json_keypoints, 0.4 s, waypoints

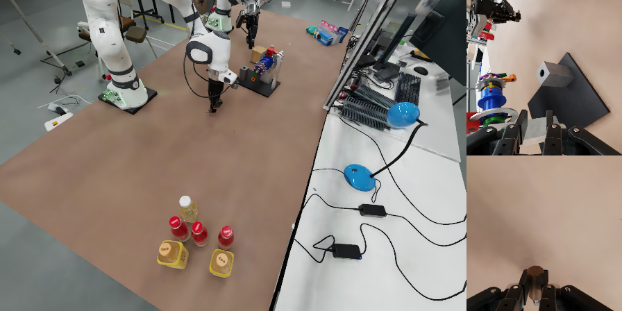R 432 -411 57, -4 -17 -99, 79 -61 7, 19. L 417 103 166, 37 -73 -57, -46 39 -80, 27. Camera 834 -1081 767, -20 53 -83, 89 44 6
{"right": {"points": [436.9, -390.6, 174.9, 416.7, -398.7, 55.3, 447.2, -422.5, 58.1]}, "left": {"points": [372.6, 190.7, 234.5, 405.9, 111.6, 147.3, 427.6, 93.5, 184.7]}}

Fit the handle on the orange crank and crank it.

{"right": {"points": [454.0, -355.0, 197.2, 444.4, -355.2, 77.2, 451.0, -374.2, 78.4]}, "left": {"points": [372.8, 190.9, 234.3, 406.1, 111.7, 147.4, 427.7, 93.8, 184.3]}}
